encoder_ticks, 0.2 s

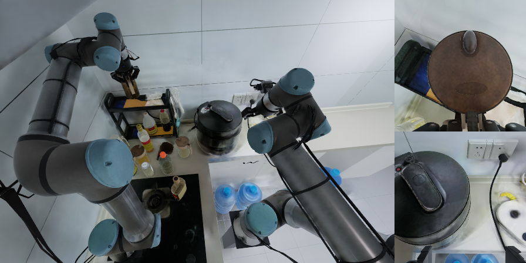R joints -71 -54 -113 -77 82 -163, 377 -357 397, 45 0 -89, 0 -100 0, 87. L joints -87 -102 -64 -89 96 -200, 639 237 455, 27 12 -95, 41 -91 0, 19. Camera -108 -59 911, 64 -4 -77, -9 -100 -3
1240,1429,761,1174,2976,192,87,1060,891,1325,1039,3145,-225,19

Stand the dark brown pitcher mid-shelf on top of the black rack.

1240,1429,761,1174,2976,192,87,1062,894,1280,1066,3139,-224,0
